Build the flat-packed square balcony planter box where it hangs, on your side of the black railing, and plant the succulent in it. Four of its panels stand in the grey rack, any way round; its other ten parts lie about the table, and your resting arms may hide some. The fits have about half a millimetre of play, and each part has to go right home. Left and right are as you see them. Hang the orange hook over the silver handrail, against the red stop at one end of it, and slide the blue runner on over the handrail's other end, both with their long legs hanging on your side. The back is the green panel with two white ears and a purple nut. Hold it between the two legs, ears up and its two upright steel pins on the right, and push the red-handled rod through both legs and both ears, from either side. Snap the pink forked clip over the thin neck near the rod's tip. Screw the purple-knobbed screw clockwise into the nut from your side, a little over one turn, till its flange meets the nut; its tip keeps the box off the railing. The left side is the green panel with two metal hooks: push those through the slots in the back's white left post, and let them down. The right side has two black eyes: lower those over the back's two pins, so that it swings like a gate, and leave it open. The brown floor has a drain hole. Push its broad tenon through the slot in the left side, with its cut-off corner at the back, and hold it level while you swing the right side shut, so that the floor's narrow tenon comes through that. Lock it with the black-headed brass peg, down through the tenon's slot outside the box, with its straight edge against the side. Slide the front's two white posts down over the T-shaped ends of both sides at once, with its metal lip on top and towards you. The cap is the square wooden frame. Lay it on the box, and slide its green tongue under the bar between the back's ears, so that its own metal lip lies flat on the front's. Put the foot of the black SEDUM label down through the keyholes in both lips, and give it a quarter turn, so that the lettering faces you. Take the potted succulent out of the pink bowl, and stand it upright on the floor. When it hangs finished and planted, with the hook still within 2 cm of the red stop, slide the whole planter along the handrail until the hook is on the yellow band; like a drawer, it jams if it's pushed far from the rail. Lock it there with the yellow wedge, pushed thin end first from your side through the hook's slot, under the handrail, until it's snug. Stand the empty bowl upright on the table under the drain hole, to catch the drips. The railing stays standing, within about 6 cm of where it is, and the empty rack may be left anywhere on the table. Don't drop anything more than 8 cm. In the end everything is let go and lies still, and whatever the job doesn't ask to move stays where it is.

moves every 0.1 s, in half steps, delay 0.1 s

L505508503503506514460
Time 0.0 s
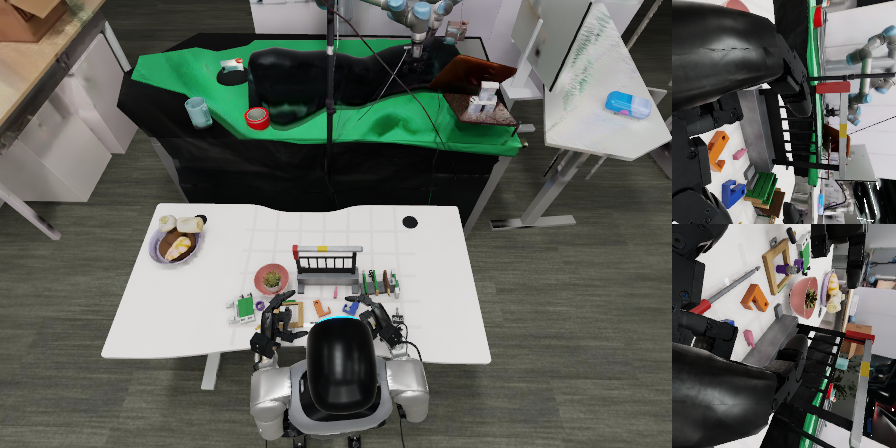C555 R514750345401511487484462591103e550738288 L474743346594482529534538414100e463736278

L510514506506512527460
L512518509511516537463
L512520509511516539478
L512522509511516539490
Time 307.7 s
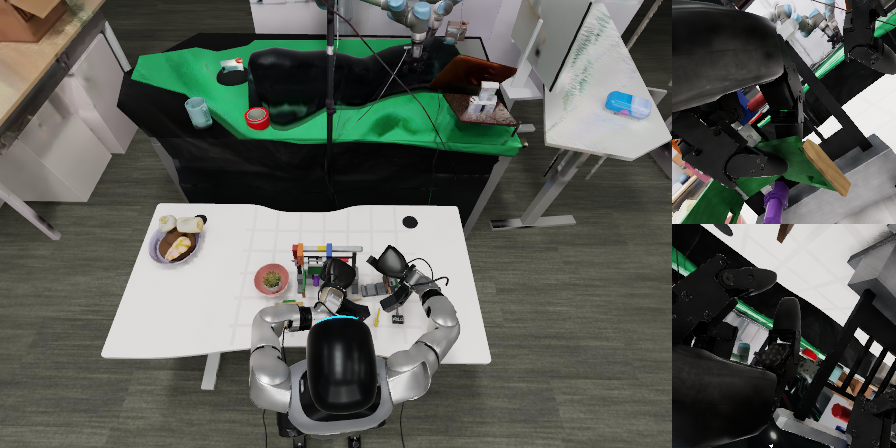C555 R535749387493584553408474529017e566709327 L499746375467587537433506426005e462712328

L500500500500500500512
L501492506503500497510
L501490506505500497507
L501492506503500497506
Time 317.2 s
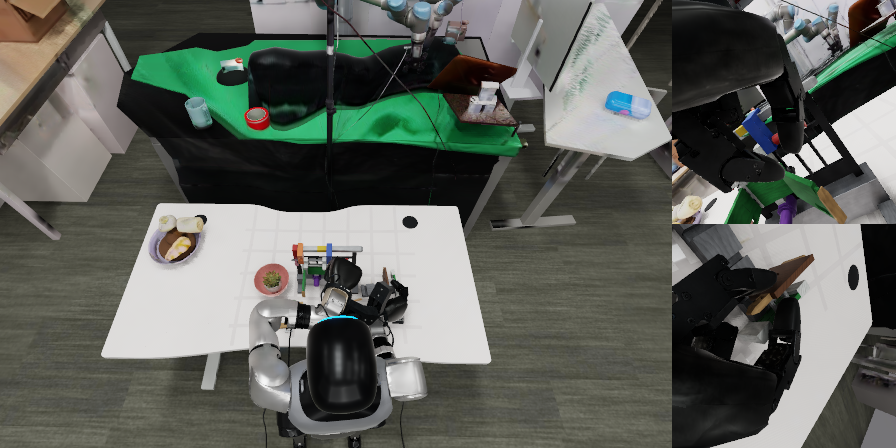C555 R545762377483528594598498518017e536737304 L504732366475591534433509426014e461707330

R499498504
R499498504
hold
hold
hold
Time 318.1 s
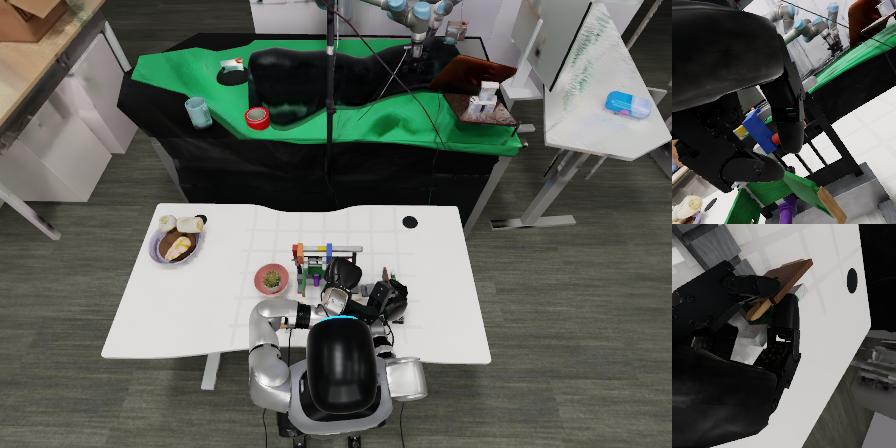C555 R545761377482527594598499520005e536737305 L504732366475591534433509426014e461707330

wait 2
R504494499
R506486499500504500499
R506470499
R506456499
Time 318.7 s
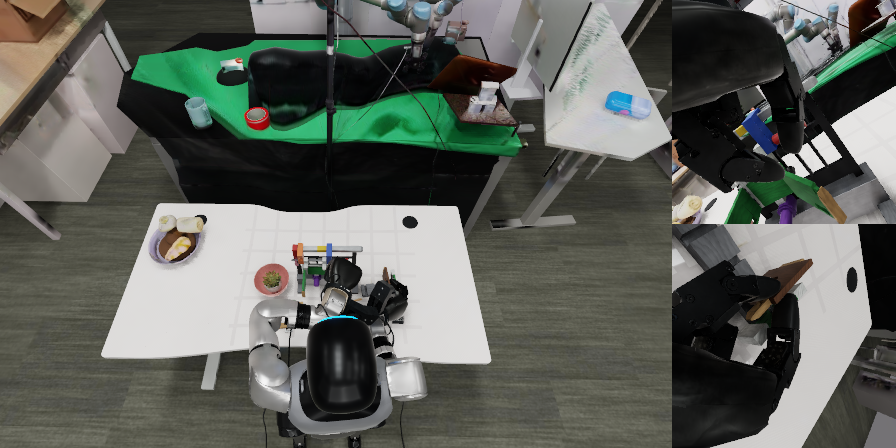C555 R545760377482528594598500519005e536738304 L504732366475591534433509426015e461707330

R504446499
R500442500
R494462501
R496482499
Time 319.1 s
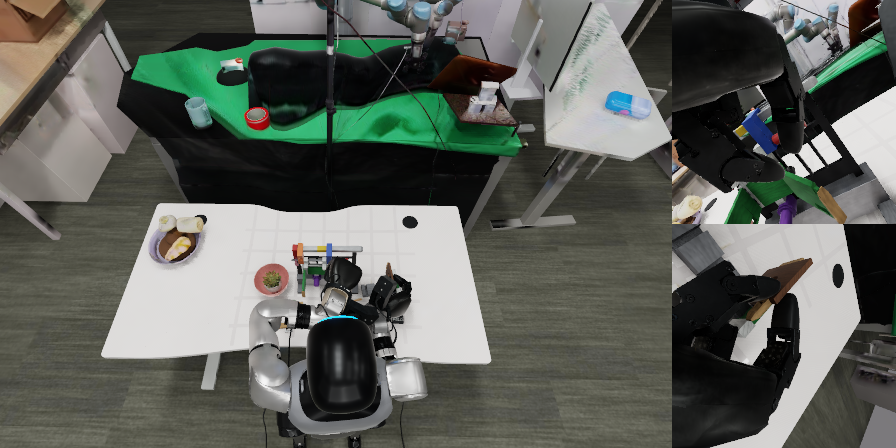C555 R547752377484527595599499516005e537738302 L504732366475591534433509426015e461707330

R498498499
hold
hold
hold
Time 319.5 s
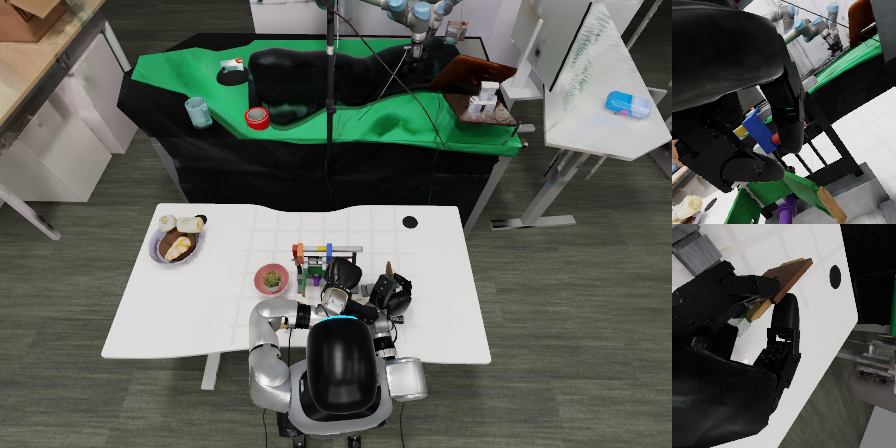C555 R546750377484527595599499517005e537738302 L504732366475591534433509426015e460707330

L482480510508494498509
L464458521515486494509
L453440527519482494508
L472452519515488492506
L470454519515488492505
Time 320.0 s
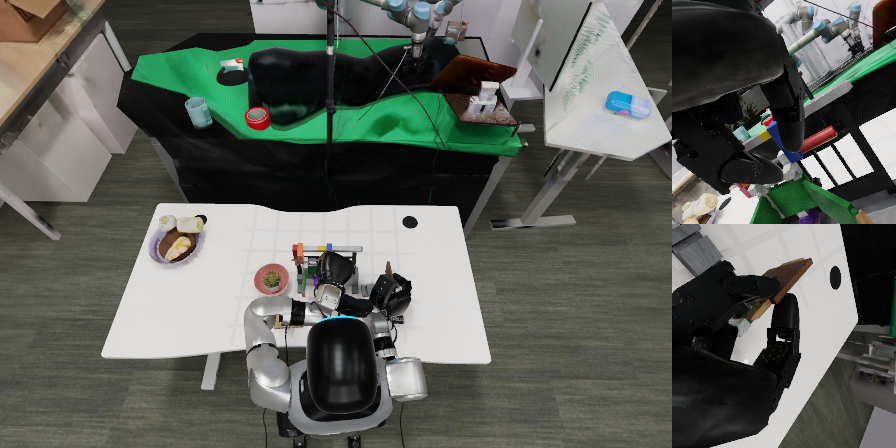C555 R546750377484527595599499517005e537738302 L498726370474588538439516422018e457704331

L464448523517486492505
L451436528521482493505
L470452519515490494505e480492494
L466452514516488496500e478494493
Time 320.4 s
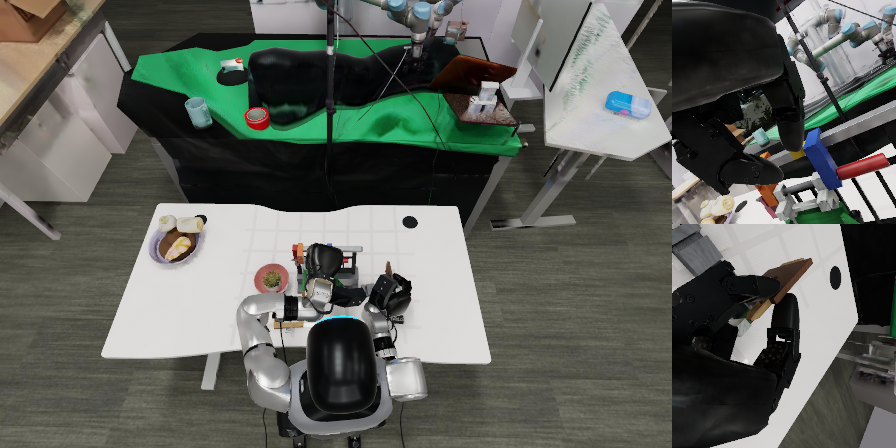C555 R546750377484527595599499517005e537738302 L491718373473586544447525419019e453701330

L458446512518486498500
L443436513522482497500
L463452509516488496500
L464452506516488498500
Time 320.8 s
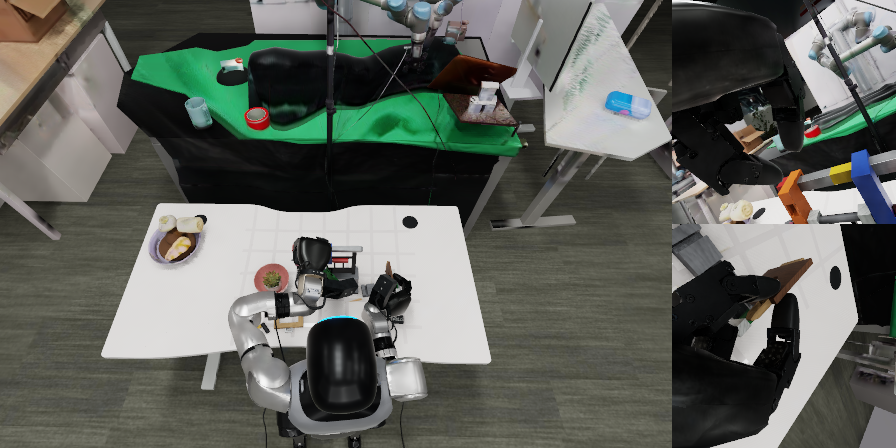C555 R546750377484527595599499517005e537738302 L482709376469581550456534417019e448698329

L458446506518486500500
L444434505522482499500e472484486
L464454502516488498500e481494490
L463452500516488500500
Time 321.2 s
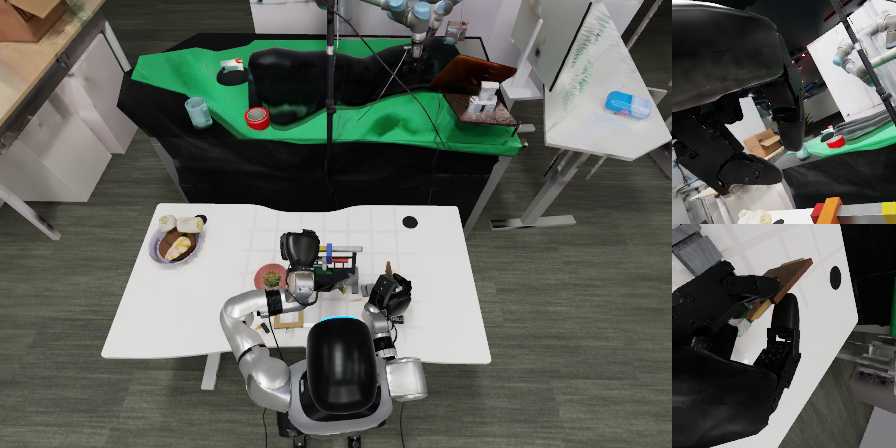C555 R546750377484527595599499517005e537738302 L475702376465576554463542417020e445695328

L456448498517486502500
L443436495519482504500
L466454496515488501500
L466454494515488503500
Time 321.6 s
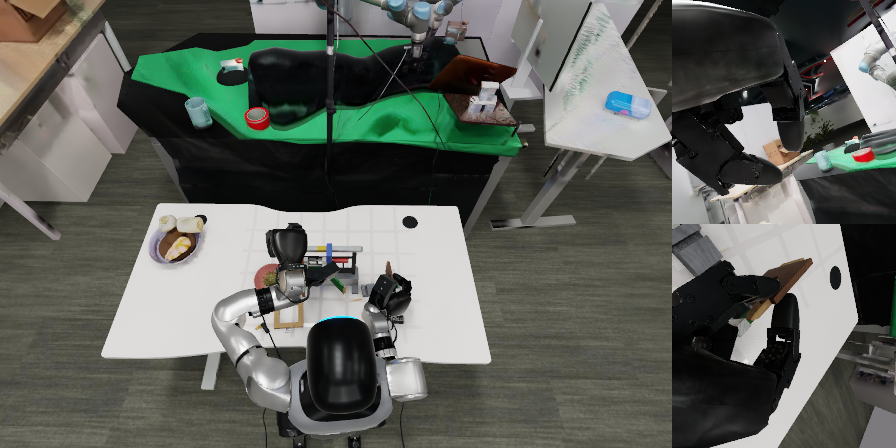C555 R546750377484527595599499517005e537738302 L466693376458570558471550418020e441692325

L458446489517484504500
L447434486522480505500
L448434481520480508500
L449436477519480510500
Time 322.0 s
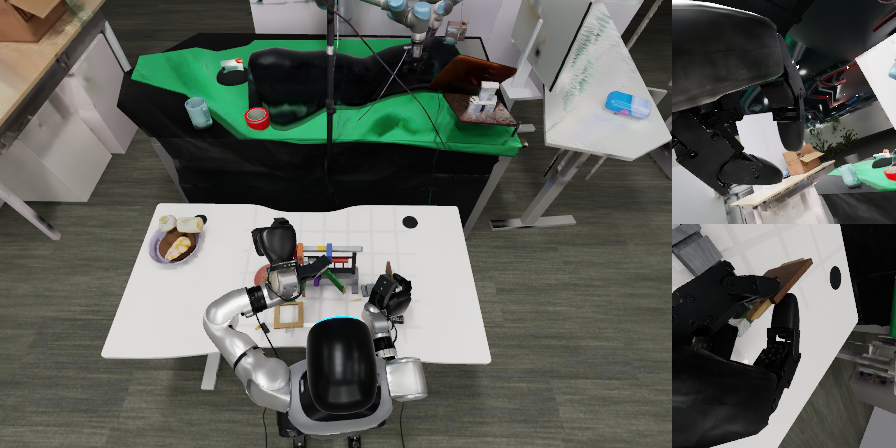C555 R546750377484527595599499517005e537738302 L459685374450563559477556421020e438689323

L451438476519480510500
L455440474517480512500
L454438470517478512500
L458442469515480513500
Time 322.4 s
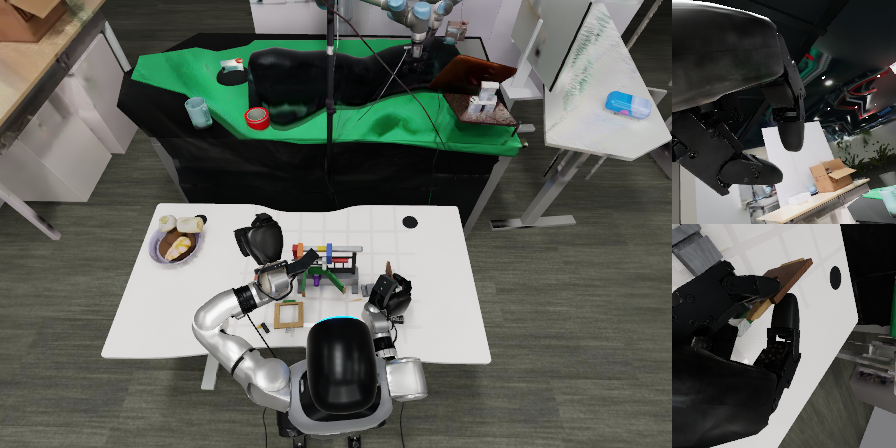C555 R546750377484527595599499517005e537738302 L450673369437551558483564425020e434683318

L459442466511478514500
L459442464510476516500
L466450467508478515500e488486476
L467452465506476517500
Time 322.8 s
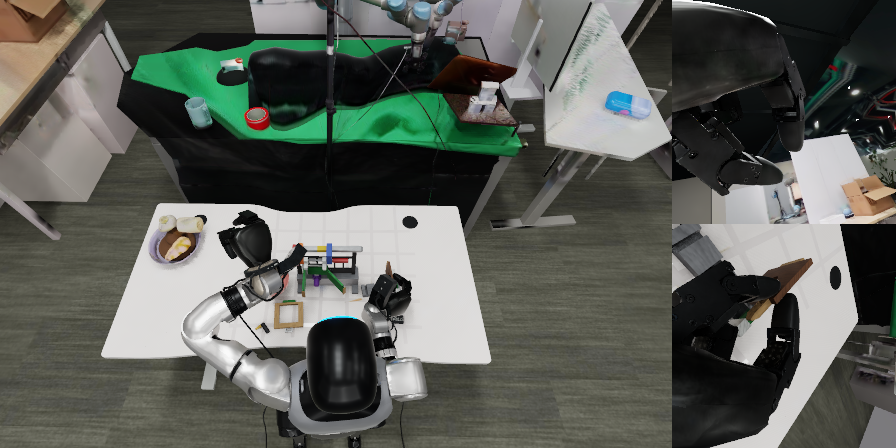C555 R546750377484527595599499517005e537738302 L444664364427542554486568428020e431679313

L466446459503472522500
L470458468502478516500
L477462470494478518500
L476462469491476523500
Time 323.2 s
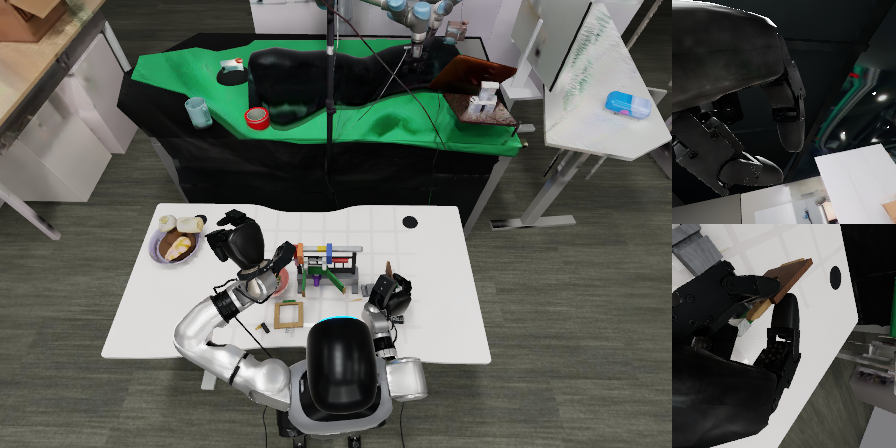C555 R546750377484527595599499517005e537738302 L439656357416531544487568428020e430676309

L477458464484472528500
L483466469478474530500
R500484510512494497499 L491474478472478529500
R503468520526486496499 L492482483470482530500
